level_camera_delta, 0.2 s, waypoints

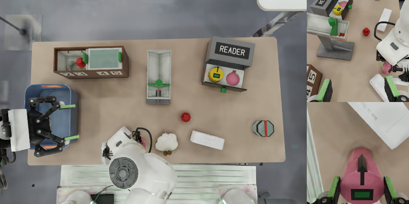R -72 754 -125, 0 100 0, 0 0 100, 60. L -222 491 -14, 76 64 13, 18 0 -98, 74. Camera 845, -1 100 8, 100 1 0

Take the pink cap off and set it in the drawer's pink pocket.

R500430520496518511460 L500500499500500500501
